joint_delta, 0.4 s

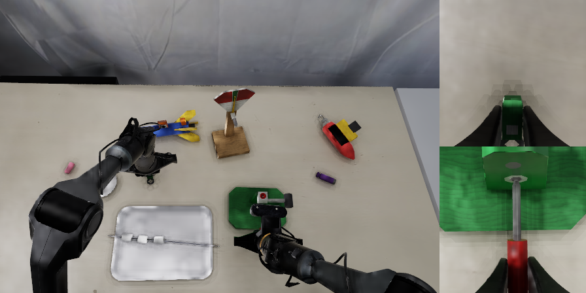R joints 47 89 -28 -32 24 77, 208 -159 45, 36 -1 -93, -4 -100 0, 15. L joints -21 124 -86 2 54 -35, 402 153 35, 9 3 -100, 19 -98 -1, 15. Camera -4 -3 926, 48 -5 -88, -2 -100 4

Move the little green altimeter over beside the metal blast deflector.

R614477511565577648485 L558389607522498337485
